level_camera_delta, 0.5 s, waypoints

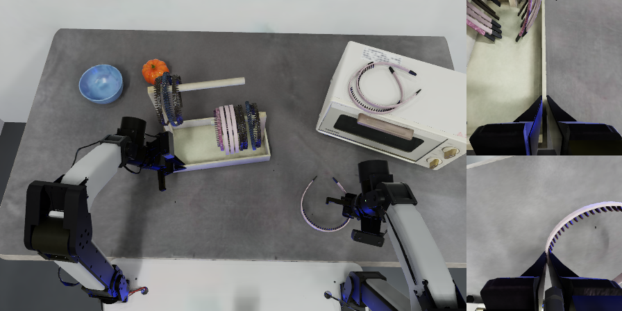R 307 868 196, 2 99 11, -98 0 22, 2. L -153 896 329, 64 77 8, 13 -1 -99, 5. Camera 929, -1 93 38, 100 1 0

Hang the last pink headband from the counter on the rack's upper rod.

R499485498499500500498 L500500500500500500495
